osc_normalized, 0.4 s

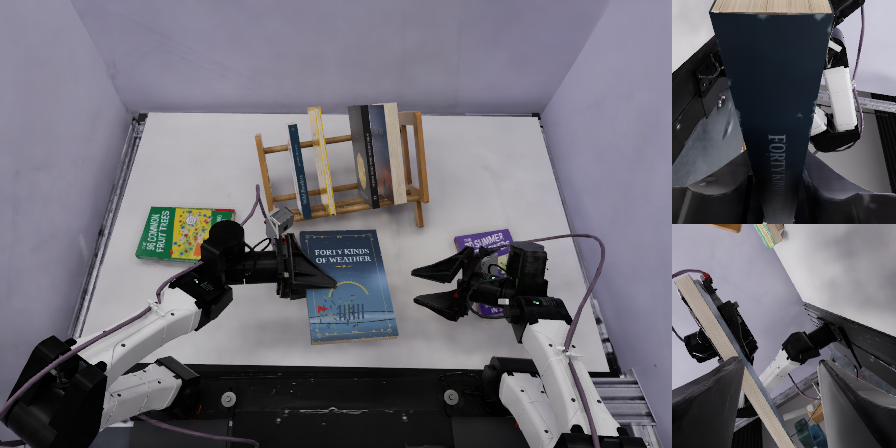R 179 -155 152, 43 81 -41, -52 -15 -84, 56. L 161 20 214, 12 -98 -17, 6 -16 98, 15. Camera -157 14 953, 51 -1 -86, -1 -100 0

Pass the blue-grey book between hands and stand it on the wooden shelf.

[-0.040, 0.080, 0.235, 0.165, -0.273, 0.164, -0.23, 0.011, 0.083, 0.094, -0.108, -0.028, -0.044, 1.00]
